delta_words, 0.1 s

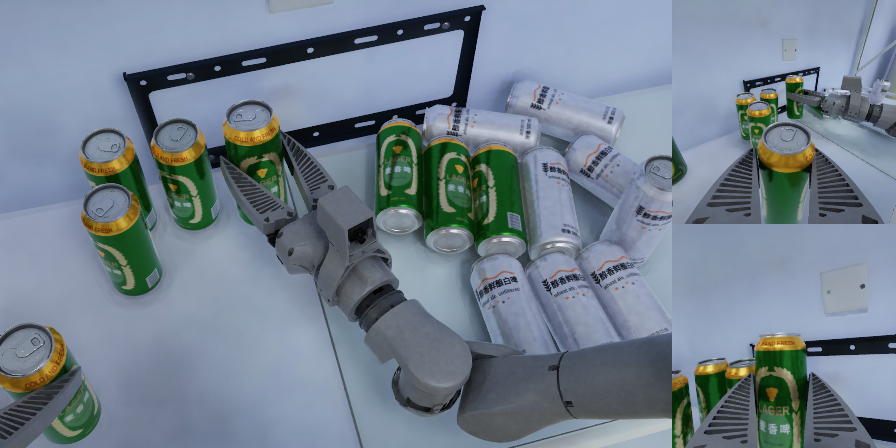R -96 676 579, -58 -4 82, 81 7 58, 70. L -282 639 288, 40 40 82, 90 -2 -43, 70. Camera 826, 0 82 58, 100 0 0

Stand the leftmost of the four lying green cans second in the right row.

R left 19 down 15 near 42 tipaway 4 ccw 5 close 11 L right 0 close 41
